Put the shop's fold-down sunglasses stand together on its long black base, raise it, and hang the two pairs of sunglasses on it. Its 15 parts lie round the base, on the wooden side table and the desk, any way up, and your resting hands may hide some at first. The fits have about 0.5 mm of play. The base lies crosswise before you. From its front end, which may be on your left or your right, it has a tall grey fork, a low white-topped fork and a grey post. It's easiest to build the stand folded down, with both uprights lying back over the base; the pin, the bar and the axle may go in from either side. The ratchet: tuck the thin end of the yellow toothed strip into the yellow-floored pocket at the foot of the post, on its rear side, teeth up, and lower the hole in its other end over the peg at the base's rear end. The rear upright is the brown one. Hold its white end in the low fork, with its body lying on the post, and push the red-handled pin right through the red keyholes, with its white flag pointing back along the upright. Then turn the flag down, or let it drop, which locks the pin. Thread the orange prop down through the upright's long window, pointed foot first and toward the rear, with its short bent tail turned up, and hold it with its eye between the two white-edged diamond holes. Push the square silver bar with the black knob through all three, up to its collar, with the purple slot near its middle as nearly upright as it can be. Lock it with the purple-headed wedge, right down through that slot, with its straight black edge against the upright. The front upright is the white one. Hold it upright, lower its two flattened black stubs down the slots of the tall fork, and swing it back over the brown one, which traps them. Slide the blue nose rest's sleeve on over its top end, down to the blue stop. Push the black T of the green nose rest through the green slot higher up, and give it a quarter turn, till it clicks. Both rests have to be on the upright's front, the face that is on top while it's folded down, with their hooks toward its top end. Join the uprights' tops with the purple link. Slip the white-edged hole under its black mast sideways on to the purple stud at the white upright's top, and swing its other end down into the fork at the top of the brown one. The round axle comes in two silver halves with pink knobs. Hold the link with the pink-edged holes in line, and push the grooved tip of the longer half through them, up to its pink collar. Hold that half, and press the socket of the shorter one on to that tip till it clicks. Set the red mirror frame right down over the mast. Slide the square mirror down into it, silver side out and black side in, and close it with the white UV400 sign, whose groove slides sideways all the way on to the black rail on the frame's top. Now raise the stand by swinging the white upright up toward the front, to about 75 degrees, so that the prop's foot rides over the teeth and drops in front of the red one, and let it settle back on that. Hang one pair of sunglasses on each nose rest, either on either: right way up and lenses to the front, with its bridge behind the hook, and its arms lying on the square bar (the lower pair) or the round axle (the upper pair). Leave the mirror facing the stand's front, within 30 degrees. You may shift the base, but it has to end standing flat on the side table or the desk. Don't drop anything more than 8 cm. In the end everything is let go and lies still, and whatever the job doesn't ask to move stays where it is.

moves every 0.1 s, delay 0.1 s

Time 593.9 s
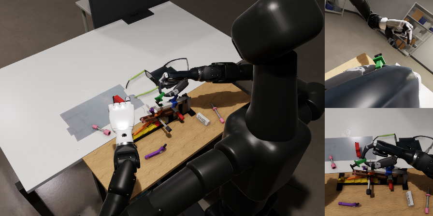C548 R499707452453523415421447529010e604711489 L470700431494542591490409541036e466715321

L485520479497494489500e527522478
L483521475499493485500
L486521477499494487500
L487521474499494488500e528514477
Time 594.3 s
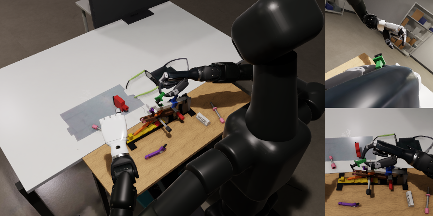C548 R499707452453523415421447529010e604711489 L465706423494545589474413542036e474720312

L487521471499493487500e533516476
L486522471499492487500
L488522470499492488500
L489521467499492488500
